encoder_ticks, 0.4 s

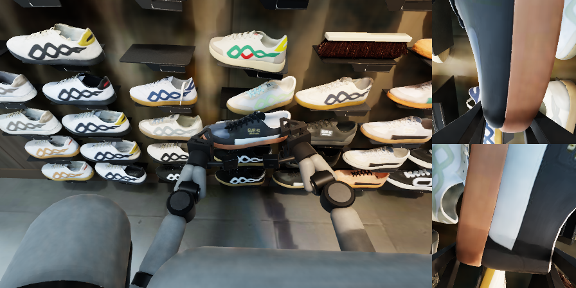R joints 25 17 -1 -126 -97 -15 -7, 552 -132 171, 95 30 -7, -1 28 96, 78. L joints 27 18 -13 -124 -88 3 -1, 536 104 157, 98 -19 0, 0 -1 -100, 33. Torso joints 436. Base. Camera 65 63 622, 68 2 -73, 3 -100 0
2335,2242,2032,611,943,1875,1965,78,2357,2255,1896,638,1042,2084,2035,33,436,0,0,2048

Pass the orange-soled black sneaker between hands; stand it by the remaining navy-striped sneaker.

2335,2241,2032,610,944,1875,1966,89,2357,2255,1896,638,1043,2084,2032,15,436,0,0,2048
